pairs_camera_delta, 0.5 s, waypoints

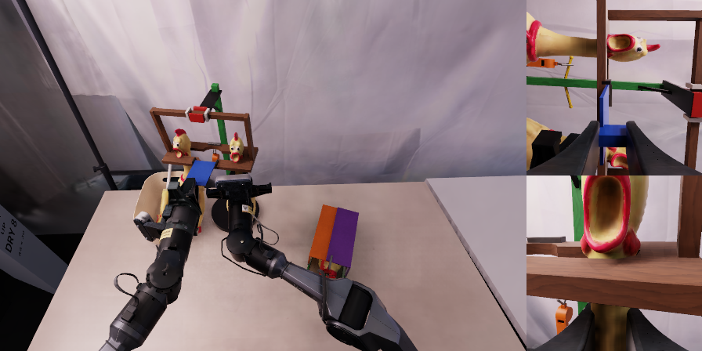R -66 -17 740, -8 -77 63, 100 -8 3, 17. L -166 26 633, 3 -72 70, -7 -70 -71, 20. Camera 894, -2 -70 -71

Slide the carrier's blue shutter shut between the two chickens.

R: position x=-6 y=+7 z=+10 rotation rx=-1.4 ry=+1.0 rz=+0.4 grip=-17 | L: position x=-4 y=+0 z=+1 rotation rx=+0.5 ry=-1.3 rz=+1.3 grip=-20
